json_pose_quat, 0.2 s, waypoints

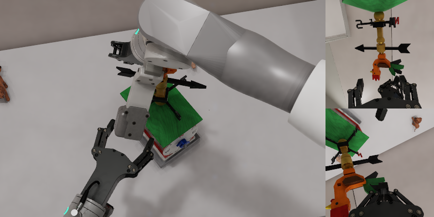R 569 40 392, 40 23 -89, 19 93 32, 0. L 454 56 320, 81 -58 -4, 58 81 0, 72. Camera 183 39 1065, 39 -6 -92, -15 -99 0
{"right": {"position": [0.569, 0.040, 0.392], "rotation": [0.190, 0.127, 0.963, 0.143], "gripper": 0.000}, "left": {"position": [0.454, 0.056, 0.320], "rotation": [0.658, 0.219, 0.688, -0.213], "gripper": 0.072}}

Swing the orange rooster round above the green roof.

{"right": {"position": [0.592, 0.037, 0.392], "rotation": [0.188, 0.126, 0.963, 0.144]}}
